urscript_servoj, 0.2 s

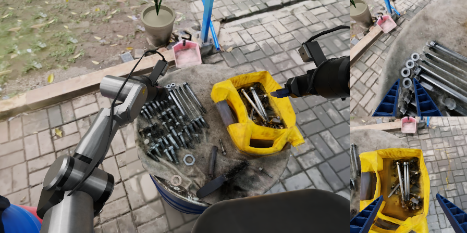R joints -53 -94 36 -109 95 -68 119, 452 -348 188, 47 5 -88, 12 -99 1, 100. L joints -65 23 -33 -52 -125 -54 -78, 615 41 19, 50 -39 -77, -61 -79 0, 25. Camera 139 51 732, 44 -6 -89, -14 -99 0
servoj([-0.9331, -1.6486, 0.6196, -1.8981, 1.6660, -1.1944, 2.0696]) # right
rq_move(1) # right
servoj([-1.1323, 0.4016, -0.5776, -0.9059, -2.1812, -0.9457, -1.3624]) # left
rq_move(192) # left

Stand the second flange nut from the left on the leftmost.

rq_move(0) # right
servoj([-1.1268, 0.3933, -0.5790, -0.8871, -2.1816, -0.9332, -1.3519]) # left
rq_move(197) # left
